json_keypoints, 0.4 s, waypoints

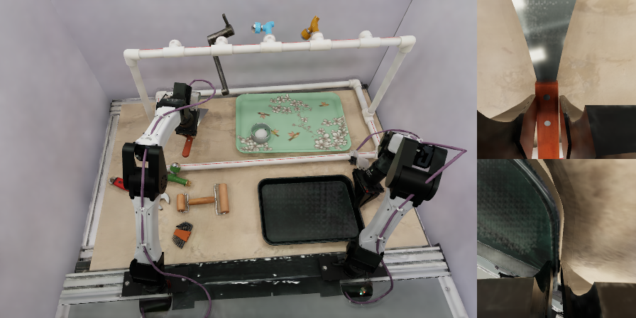R 202 -377 23, -25 44 -86, -1 -89 -45, 7. L 515 198 69, 44 -8 -89, -21 -98 -1, 22. Camera -155 42 971, 51 -2 -86, -7 -100 -2
{"right": {"points": [231.6, -430.5, 126.6, 202.2, -365.3, 29.3, 202.0, -389.6, 17.0]}, "left": {"points": [461.9, 208.3, 176.7, 510.3, 177.6, 69.2, 519.2, 218.9, 69.7]}}

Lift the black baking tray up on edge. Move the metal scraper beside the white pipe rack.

{"right": {"points": [241.9, -415.8, 120.7, 212.6, -341.0, 31.1, 212.9, -357.3, 19.6]}, "left": {"points": [477.5, 212.7, 150.9, 527.7, 193.3, 43.2, 531.6, 212.9, 43.3]}}
